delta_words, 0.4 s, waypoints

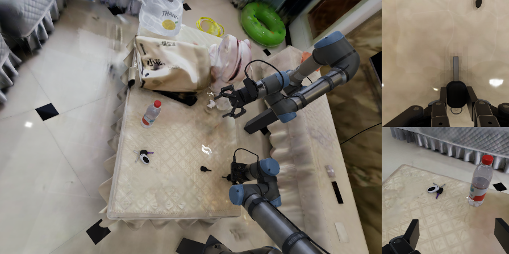R 407 663 437, -75 57 -33, -41 0 91, 87. L 619 925 181, 0 100 0, 6 0 100, 25. Camera 957, 35 84 41, 92 -38 0

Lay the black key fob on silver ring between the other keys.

R right 0 tipaway 0 open 1 L left 91 up 44 away 17 tipaway 0 close 25
